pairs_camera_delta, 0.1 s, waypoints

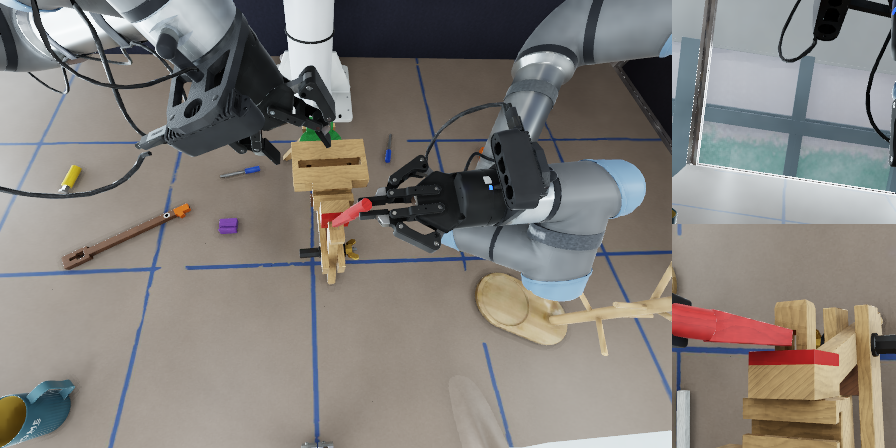R -48 -104 397, 39 36 85, -92 20 34, 78. L 43 -21 378, -99 9 5, -7 -96 27, 15. Camera 703, 5 -41 -91

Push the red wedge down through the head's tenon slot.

R: position x=-1 y=+0 z=+0 rotation rx=+0.0 ry=+0.0 rz=+0.3 grip=+1 | L: position x=+0 y=+2 z=+8 rotation rx=+0.1 ry=-0.1 rz=-0.1 grip=-15
